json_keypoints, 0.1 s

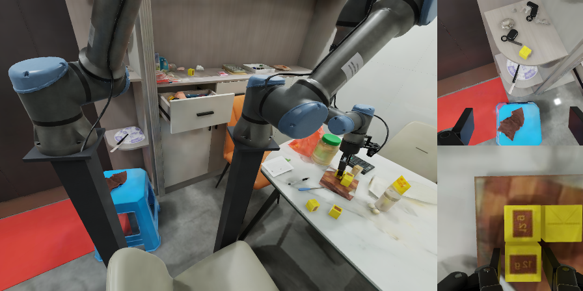R -53 -790 67, -14 -10 -98, -59 81 0, 42. L 378 368 672, 50 0 -86, 2 -100 1, 87. Camera -565 -3 620, 79 -24 -57, -22 -97 11
{"right": {"points": [-35.7, -777.5, 185.3, -34.7, -815.0, 67.1, -71.1, -764.5, 67.2]}, "left": {"points": [317.9, 368.1, 775.4, 379.0, 314.5, 672.1, 377.3, 421.9, 671.2]}}

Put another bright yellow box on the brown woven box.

{"right": {"points": [-36.6, -777.5, 185.6, -35.0, -814.6, 67.3, -71.0, -764.6, 67.3]}}
